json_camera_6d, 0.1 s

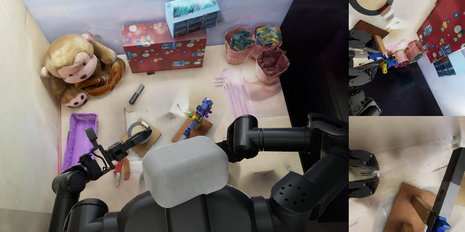R 137 192 1239, -25 27 93, 24 -91 33, 17. L -102 62 1128, 80 -51 32, 36 -4 -93, 26. Camera 1266, -2 -35 -93
{"right": {"position": [0.137, 0.192, 1.239], "rotation": [-0.939, -0.303, -0.164, 0.237, -0.913, 0.332], "gripper": 0.017}, "left": {"position": [-0.102, 0.062, 1.128], "rotation": [-0.491, -0.858, -0.152, 0.356, -0.038, -0.934], "gripper": 0.026}}

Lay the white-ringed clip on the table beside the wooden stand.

{"right": {"position": [0.132, 0.199, 1.229], "rotation": [-0.960, -0.195, -0.203, 0.118, -0.932, 0.342], "gripper": 0.000}, "left": {"position": [-0.102, 0.062, 1.128], "rotation": [-0.491, -0.858, -0.152, 0.356, -0.038, -0.934], "gripper": 0.027}}
